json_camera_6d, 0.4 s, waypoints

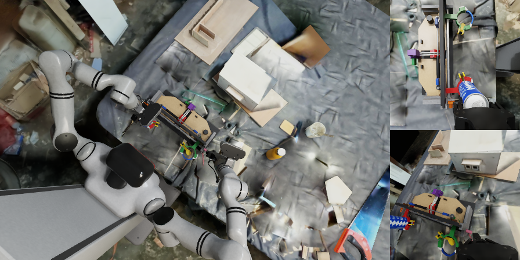R 82 98 1133, -14 -28 95, 90 36 24, 0. L -234 -65 1153, 0 18 98, -63 77 -13, 53. Camera 1321, 0 -17 -98
{"right": {"position": [0.082, 0.098, 1.133], "rotation": [0.410, -0.889, -0.202, 0.901, 0.360, 0.243], "gripper": 0.000}, "left": {"position": [-0.234, -0.065, 1.153], "rotation": [0.777, 0.619, -0.112, -0.629, 0.766, -0.134], "gripper": 0.053}}

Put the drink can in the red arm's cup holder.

{"right": {"position": [0.082, 0.098, 1.133], "rotation": [0.409, -0.889, -0.204, 0.901, 0.359, 0.243], "gripper": 0.000}, "left": {"position": [-0.235, -0.065, 1.156], "rotation": [0.779, 0.617, -0.110, -0.627, 0.767, -0.135], "gripper": 0.012}}
